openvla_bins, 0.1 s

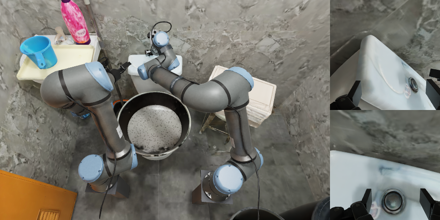R -67 -368 1216, -16 -6 99, 97 -22 14, 68. L -247 -276 1183, 41 -55 73, 65 -39 -65, 87. Camera 1666, 1 -51 -86

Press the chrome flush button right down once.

128 130 131 127 128 128 76 128 128 128 128 128 128 255
